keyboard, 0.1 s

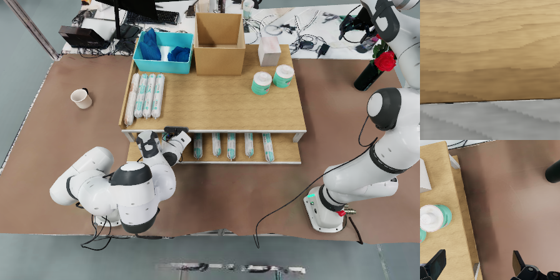R 618 729 865, -4 100 6, 98 5 -21, 88. L -174 1186 639, 4 69 72, 100 1 -6, 42. Camera 1223, -1 89 45, 100 1 0

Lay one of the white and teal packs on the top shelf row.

L> r1 s2 x41
